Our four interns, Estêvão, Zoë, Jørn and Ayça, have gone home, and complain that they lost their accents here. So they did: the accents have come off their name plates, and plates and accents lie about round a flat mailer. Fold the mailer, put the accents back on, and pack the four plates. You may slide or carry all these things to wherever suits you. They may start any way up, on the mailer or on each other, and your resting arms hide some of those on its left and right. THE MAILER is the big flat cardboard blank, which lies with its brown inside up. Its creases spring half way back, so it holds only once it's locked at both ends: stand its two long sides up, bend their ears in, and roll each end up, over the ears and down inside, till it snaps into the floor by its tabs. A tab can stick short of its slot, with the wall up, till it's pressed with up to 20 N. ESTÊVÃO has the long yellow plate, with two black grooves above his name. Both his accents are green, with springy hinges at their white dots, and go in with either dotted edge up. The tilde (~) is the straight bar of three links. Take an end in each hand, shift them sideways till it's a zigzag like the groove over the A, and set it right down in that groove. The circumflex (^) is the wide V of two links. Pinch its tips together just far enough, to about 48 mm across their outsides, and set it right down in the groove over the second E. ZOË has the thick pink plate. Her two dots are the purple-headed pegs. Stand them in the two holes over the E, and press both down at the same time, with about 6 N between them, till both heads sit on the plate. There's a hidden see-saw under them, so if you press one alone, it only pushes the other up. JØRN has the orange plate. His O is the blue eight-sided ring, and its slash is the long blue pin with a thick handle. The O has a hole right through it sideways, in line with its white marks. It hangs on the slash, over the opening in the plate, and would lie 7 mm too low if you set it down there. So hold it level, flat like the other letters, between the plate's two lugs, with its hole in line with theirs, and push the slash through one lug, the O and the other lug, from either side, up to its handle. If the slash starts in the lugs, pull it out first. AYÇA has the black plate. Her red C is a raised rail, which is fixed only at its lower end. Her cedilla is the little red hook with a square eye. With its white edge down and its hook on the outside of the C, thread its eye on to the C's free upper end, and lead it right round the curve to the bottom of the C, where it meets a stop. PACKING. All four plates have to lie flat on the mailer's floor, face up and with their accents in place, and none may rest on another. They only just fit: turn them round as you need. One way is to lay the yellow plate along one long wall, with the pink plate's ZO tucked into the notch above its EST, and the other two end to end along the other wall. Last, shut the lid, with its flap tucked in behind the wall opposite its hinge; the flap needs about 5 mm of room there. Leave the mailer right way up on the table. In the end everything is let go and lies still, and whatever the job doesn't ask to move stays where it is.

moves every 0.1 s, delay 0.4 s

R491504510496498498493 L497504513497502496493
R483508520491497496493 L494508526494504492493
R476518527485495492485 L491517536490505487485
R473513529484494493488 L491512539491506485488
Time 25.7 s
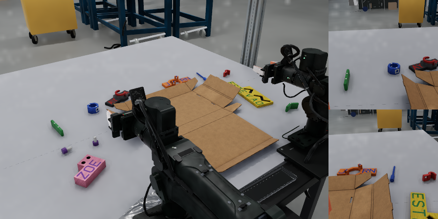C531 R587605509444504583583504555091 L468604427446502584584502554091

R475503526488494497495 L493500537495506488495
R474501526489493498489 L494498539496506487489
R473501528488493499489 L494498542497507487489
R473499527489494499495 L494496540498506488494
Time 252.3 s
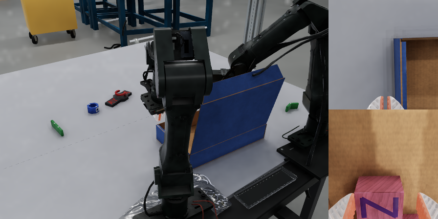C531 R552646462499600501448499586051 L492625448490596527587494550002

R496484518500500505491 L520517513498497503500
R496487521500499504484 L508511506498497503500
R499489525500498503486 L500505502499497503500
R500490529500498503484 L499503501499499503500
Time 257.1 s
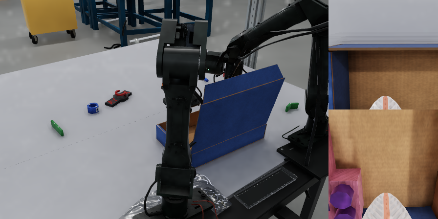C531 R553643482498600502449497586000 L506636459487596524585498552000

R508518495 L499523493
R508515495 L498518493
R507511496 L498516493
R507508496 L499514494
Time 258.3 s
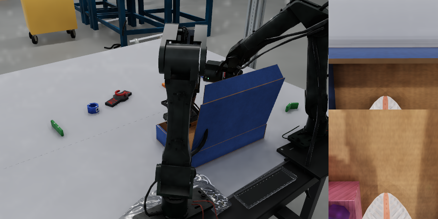C531 R554649482499600502448498585000 L506650459487596524585499552000

R502502498 L499506494
R502502498 L499506494
R502502498 L499506494
R502502498 L499506494
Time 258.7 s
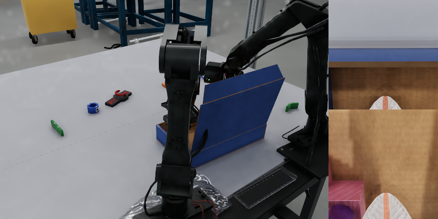C531 R555650481499600501448499585000 L506651459487596523585499552000

R502502498 L499506494
R501501499 L499506494
L499504495
L499503496
L499503496
L499503496
L499503496
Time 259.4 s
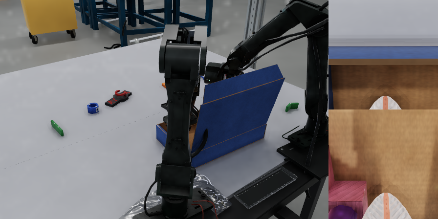C531 R555651481500600500448500585000 L506652458487597523585499552000

L499502497
hold
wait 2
L500501499
R500500501 L500502498
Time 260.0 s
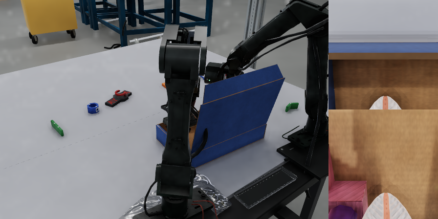C531 R555651481500600500448500585000 L506653457487597522585500552000

R502501497 L500504495498500499500
R504501492 L500507492496500499500
R506500488 L500509490495500499500
R505497487 L501511488494500499500
R502494487 L501512487494500499500
R502494486 L501512487494500499500
R503495485 L501512487494500499500
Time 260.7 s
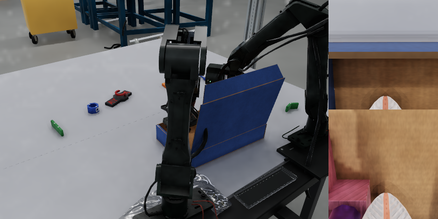C531 R557652480501600500448501585000 L506653457487597522585499552000

R504495485 L500512487494500499500
R504495485 L501512487494500499500
R503495485 L501512486494500499500
R503495485 L501512487494500499500
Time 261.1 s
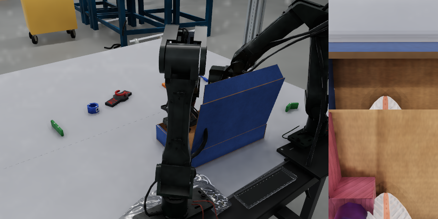C531 R560652477501600500447501585000 L506653457487597522585499552000

R503495485 L500512487494500499500
R501495489 L500512487494500499500
R500496492 L501512487494500499500
R499497495 L501511488494500499500
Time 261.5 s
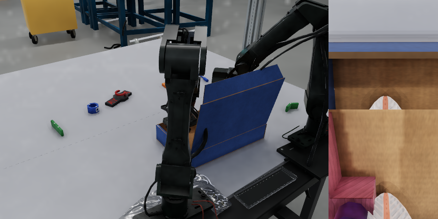C531 R562652474501600500447501585000 L506653457487597522585499552000

R498497498 L500510489495500499500
R497497499 L500507492496500499500
R495497501 L500505495497500499500
R487486502500500504500 L500503497499500500500
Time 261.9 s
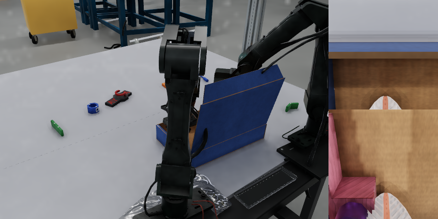C531 R562652473501600501448500586000 L506653457487597522585500552000

R480476504501499508500 L500501499
R480469504501499508500 L499500500500500500500
R486466503501500507500 L499499501
R490466502501500505500 L500487508503500499500
R491466502502500505500 L501475516507500499500
R490467502502500505500 L501468515507500499500
